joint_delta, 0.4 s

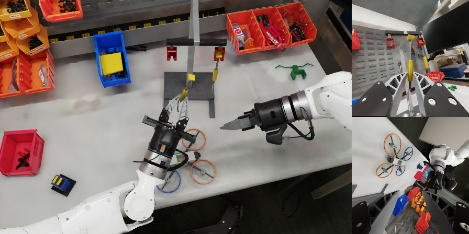R joints 72 -39 -89 -102 -51 -36 -53, 406 -128 207, 14 87 -47, -46 48 75, 49. L joints 8 -34 19 -128 -43 -22 51, 477 -17 266, 76 -56 33, -52 -83 -21, 11. Camera 85 87 916, 46 -10 -88, -22 -98 0

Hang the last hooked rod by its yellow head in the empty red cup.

R511556454448568531529501 L513500471488451453537489
